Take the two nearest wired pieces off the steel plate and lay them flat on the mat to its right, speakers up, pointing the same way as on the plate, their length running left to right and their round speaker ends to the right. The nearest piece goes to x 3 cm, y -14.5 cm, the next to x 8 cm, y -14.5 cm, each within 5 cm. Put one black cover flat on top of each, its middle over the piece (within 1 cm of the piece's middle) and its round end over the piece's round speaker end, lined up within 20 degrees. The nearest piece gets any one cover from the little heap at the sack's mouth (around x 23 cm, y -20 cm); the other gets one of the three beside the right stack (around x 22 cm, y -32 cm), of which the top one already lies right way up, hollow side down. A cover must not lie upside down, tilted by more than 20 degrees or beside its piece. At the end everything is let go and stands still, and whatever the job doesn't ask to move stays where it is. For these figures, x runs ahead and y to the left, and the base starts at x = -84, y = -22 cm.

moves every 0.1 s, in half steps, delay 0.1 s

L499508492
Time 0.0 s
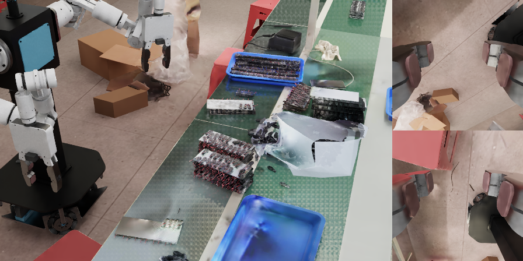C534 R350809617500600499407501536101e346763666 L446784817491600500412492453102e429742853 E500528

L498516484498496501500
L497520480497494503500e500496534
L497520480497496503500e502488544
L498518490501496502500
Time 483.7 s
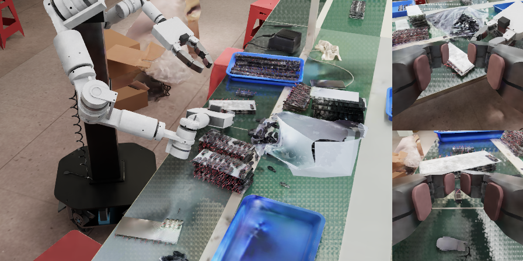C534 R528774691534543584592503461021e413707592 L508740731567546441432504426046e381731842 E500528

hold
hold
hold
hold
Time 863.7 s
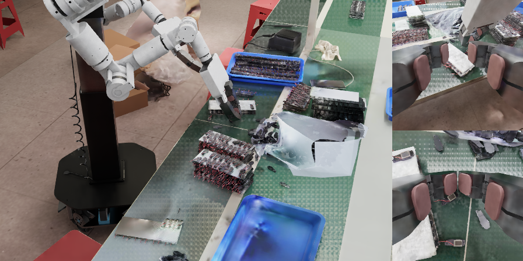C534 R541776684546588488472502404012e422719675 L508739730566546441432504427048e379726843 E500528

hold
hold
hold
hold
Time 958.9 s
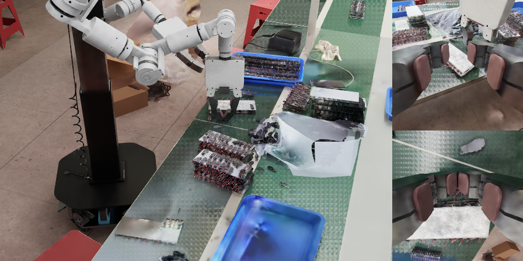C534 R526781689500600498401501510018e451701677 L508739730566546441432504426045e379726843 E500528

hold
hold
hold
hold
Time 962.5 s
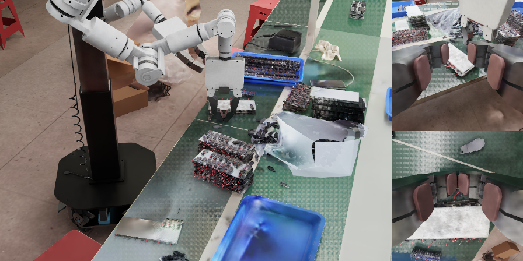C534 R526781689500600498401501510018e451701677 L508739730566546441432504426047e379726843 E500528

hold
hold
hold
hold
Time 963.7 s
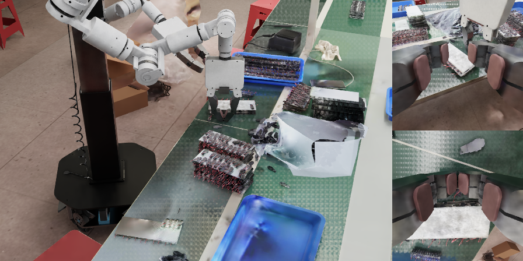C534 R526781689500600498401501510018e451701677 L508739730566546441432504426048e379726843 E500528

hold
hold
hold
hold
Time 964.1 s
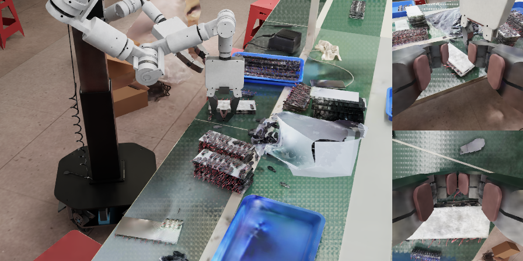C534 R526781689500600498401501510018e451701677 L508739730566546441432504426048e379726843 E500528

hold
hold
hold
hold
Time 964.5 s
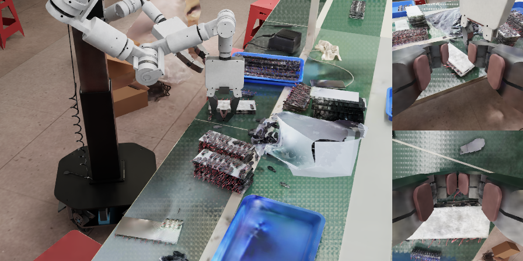C534 R526781689500600498401501510018e451701677 L508739730566546441432504426047e379726843 E500528

hold
hold
hold
hold
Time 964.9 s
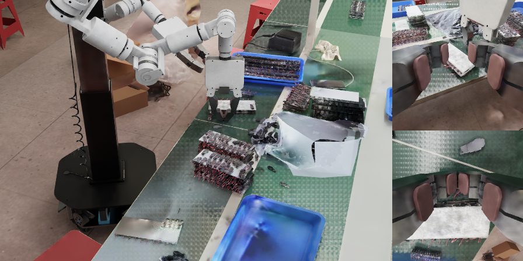C534 R526781689500600498401501510018e451701677 L508739730566546441432504426048e379726843 E500528

hold
hold
hold
hold
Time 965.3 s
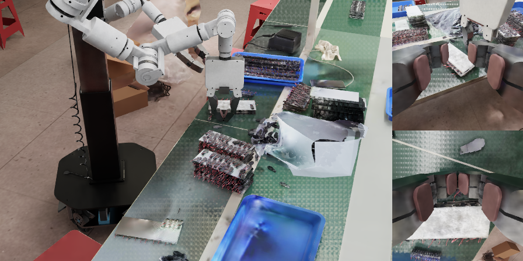C534 R526781689500600498401501510018e451701677 L508739730566546441432504426047e379726843 E500528

hold
hold
hold
hold
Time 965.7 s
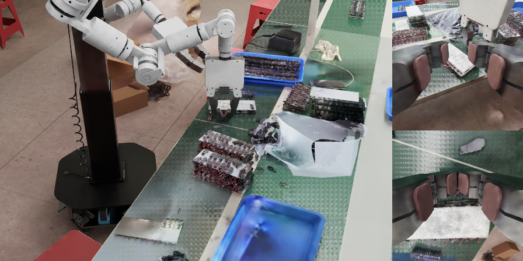C534 R526781689500600498401501510018e451701677 L508739730566546441432504426047e379726843 E500528

hold
hold
hold
hold
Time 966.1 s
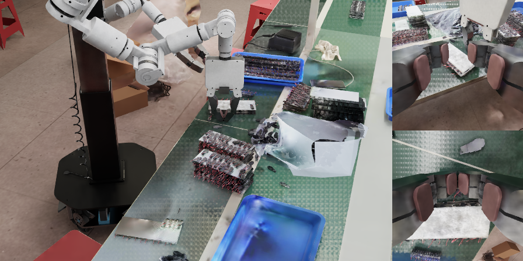C534 R526781689500600498401501510018e451701677 L508739730566546441432504426046e379726843 E500528

hold
hold
hold
hold
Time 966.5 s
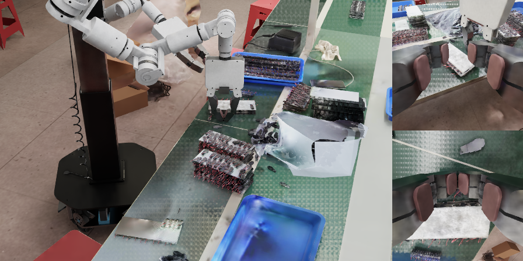C534 R526781689500600498401501510018e451701677 L508739730566546441432504426046e379726843 E500528

hold
hold
hold
hold
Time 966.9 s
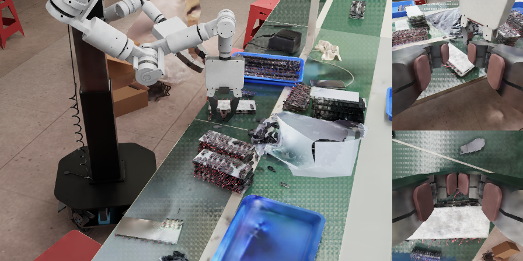C534 R526781689500600498401501510018e451701677 L508739730566546441432504426045e379726843 E500528

hold
hold
hold
hold
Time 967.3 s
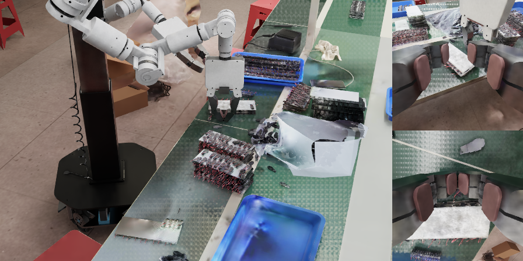C534 R526781689500600498401501510018e451701677 L508739730566546441432504426045e379726843 E500528

hold
hold
hold
hold
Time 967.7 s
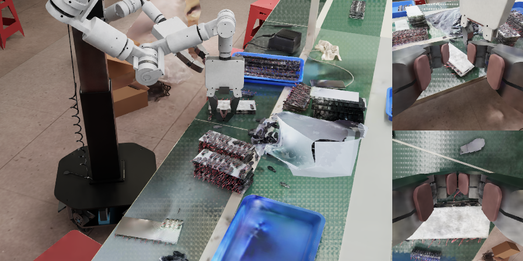C534 R526781689500600498401501510018e451701677 L508739730566546441432504426046e379726843 E500528

hold
hold
hold
hold
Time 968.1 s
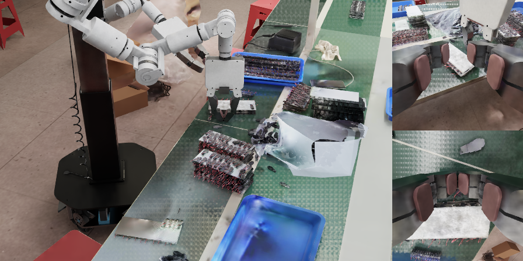C534 R526781689500600498401501510018e451701677 L508739730566546441432504426045e379726843 E500528

hold
hold
hold
hold
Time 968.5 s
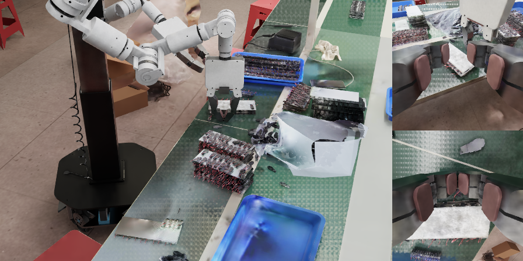C534 R526781689500600498401501510018e451701677 L508739730566546441432504426045e379726843 E500528

hold
hold
hold
hold
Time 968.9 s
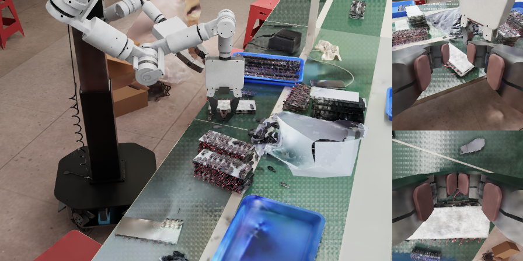C534 R526781689500600498401501510018e451701677 L508739730566546441432504426045e379726843 E500528

hold
hold
hold
hold
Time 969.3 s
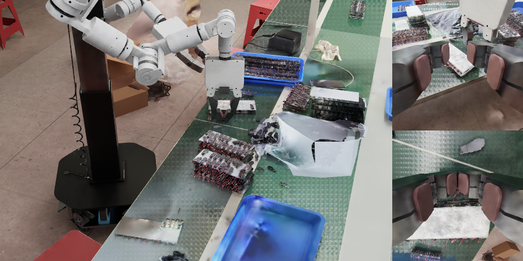C534 R526781689500600498401501510018e451701677 L508739730566546441432504426046e379726843 E500528

hold
hold
hold
hold
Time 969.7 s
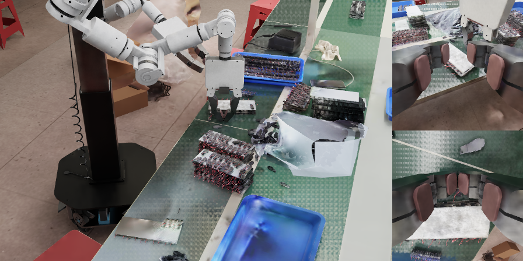C534 R526781689500600498401501510018e451701677 L508739730566546441432504426046e379726843 E500528

hold
hold
hold
hold
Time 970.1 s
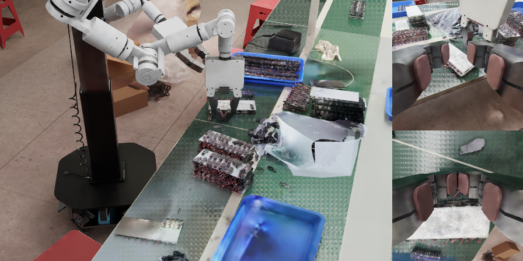C534 R526781689500600498401501510018e451701677 L508739730566546441432504426046e379726843 E500528

hold
hold
hold
hold
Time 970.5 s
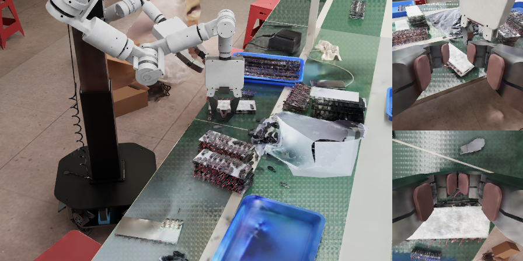C534 R526781689500600498401501510018e451701677 L508739730566546441432504426046e379726843 E500528

hold
hold
hold
hold
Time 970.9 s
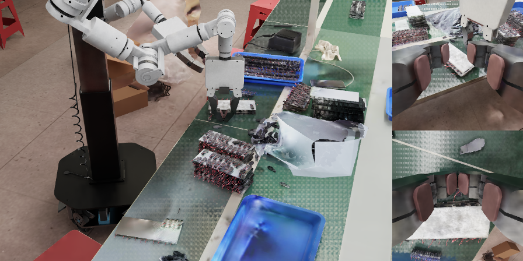C534 R526781689500600498401501510018e451701677 L508739730566546441432504426045e379726843 E500528

hold
hold
hold
hold
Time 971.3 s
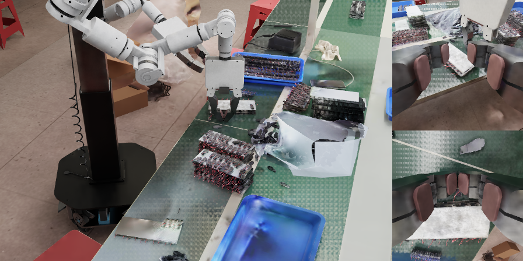C534 R526781689500600498401501510018e451701677 L508739730566546441432504426047e379726843 E500528

hold
hold
hold
hold
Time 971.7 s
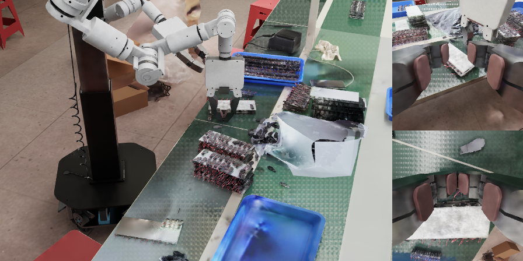C534 R526781689500600498401501510018e451701677 L508739730566546441432504426047e379726843 E500528

hold
hold
hold
hold
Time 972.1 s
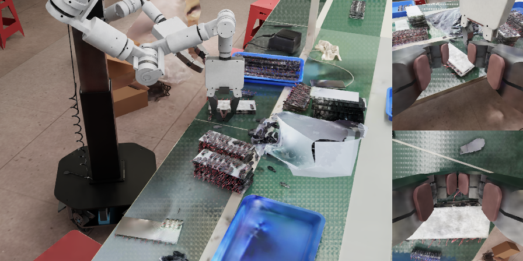C534 R526781689500600498401501510018e451701677 L508739730566546441432504426047e379726843 E500528

hold
hold
hold
hold
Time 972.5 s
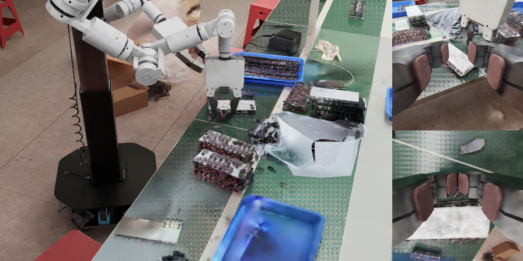C534 R526781689500600498401501510018e451701677 L508739730566546441432504426048e379726843 E500528

hold
hold
hold
hold
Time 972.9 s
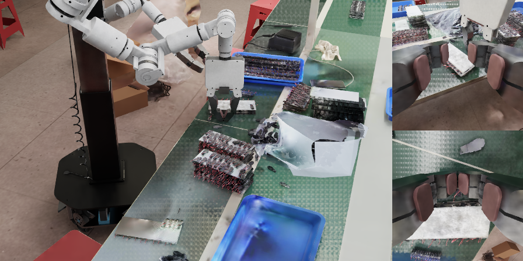C534 R526781689500600498401501510018e451701677 L508739730566546441432504426048e379726843 E500528

hold
hold
hold
hold
